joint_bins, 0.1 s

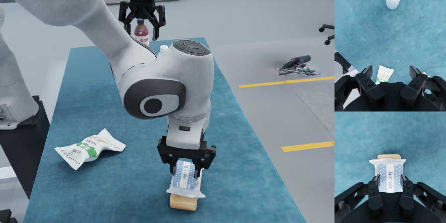R joints 18 12 -11 -137 2 149 73, 497 -197 90, 0 -2 -100, -92 39 -1, 44. L joints 5 -10 -5 -132 -15 114 -95, 454 204 272, -12 -22 -97, 84 -53 2, 85. Camera 358 -638 642, 16 77 -62, 98 -21 0

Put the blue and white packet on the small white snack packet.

128 128 128 128 128 128 128 11 128 128 128 128 128 128 128 255
